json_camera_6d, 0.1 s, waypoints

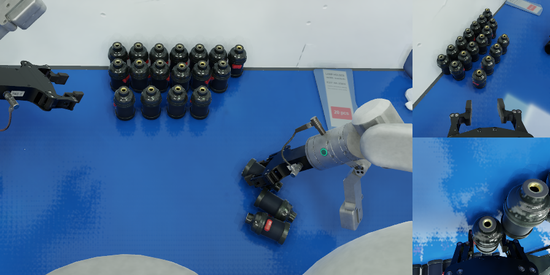R 98 64 808, -59 28 76, -55 54 -63, 38. L -225 -80 700, 54 -4 84, 64 67 -37, 39. Camera 718, 11 -55 -83
{"right": {"position": [0.098, 0.064, 0.808], "rotation": [0.587, 0.792, 0.165, -0.554, 0.542, -0.631], "gripper": 0.038}, "left": {"position": [-0.225, -0.080, 0.700], "rotation": [0.553, -0.737, -0.388, 0.638, 0.674, -0.372], "gripper": 0.039}}

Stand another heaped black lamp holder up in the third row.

{"right": {"position": [0.106, 0.030, 0.795], "rotation": [0.429, 0.901, 0.062, -0.655, 0.358, -0.665], "gripper": 0.000}, "left": {"position": [-0.225, -0.080, 0.700], "rotation": [0.552, -0.737, -0.389, 0.636, 0.674, -0.375], "gripper": 0.040}}
